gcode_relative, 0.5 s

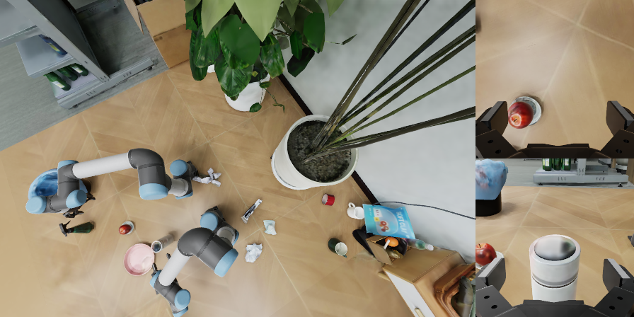R -343 -240 247, -4 97 -25, 100 5 0, 85. L -534 249 335, -4 -2 -100, 91 41 -4, 85. Camera 222 -190 1437, 12 19 -97, 85 -53 0

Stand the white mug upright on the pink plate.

T1 G91 G1 X0.0 Y0.0 Z0.0 A0.0 B0.0 C0.0 S85.0
T2 G91 G1 X-0.7 Y4.3 Z2.8 A0.2 B-0.5 C-0.5 S85.0
